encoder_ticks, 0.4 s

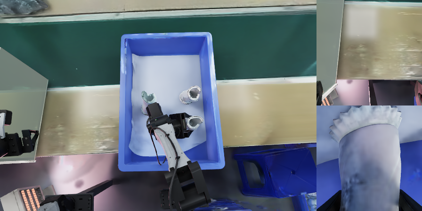R joints 17 103 61 -53 53 -70, 314 -293 93, 19 -77 -60, 98 9 20, 55. L joints 13 77 98 -85 6 10, 270 294 315, 46 -1 -89, 2 -100 2, 98. Camera 179 -148 965, 25 -1 -97, -5 -100 0
2242,3215,2746,1441,2646,1249,55,2197,2920,3167,1081,2121,2166,98

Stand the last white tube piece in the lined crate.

2241,3217,2747,1433,2638,1245,73,2197,2920,3167,1081,2121,2166,98
